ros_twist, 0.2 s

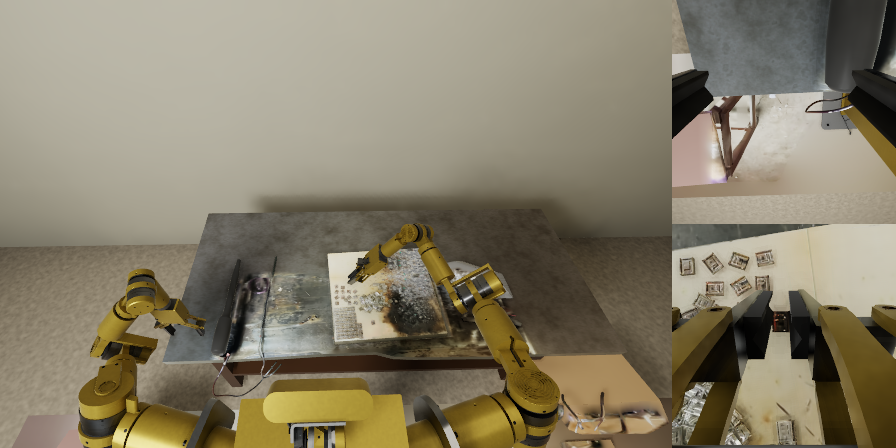R 588 -112 73, 5 49 -87, 99 -10 0, 12. L 345 482 129, 0 0 -100, -4 -100 0, 91. Camera -122 -19 1255, 65 -2 -76, -3 -100 1

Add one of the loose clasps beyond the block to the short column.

right_twist: {linear: {x: -0.006, y: 0.000, z: 0.027}, angular: {x: 0.01, y: -0.01, z: 0.01}}
right_gripper: {position: 0.000}
left_twist: {linear: {x: 0.000, y: 0.000, z: 0.000}, angular: {x: 0.00, y: 0.00, z: 0.00}}
left_gripper: {position: 0.091}
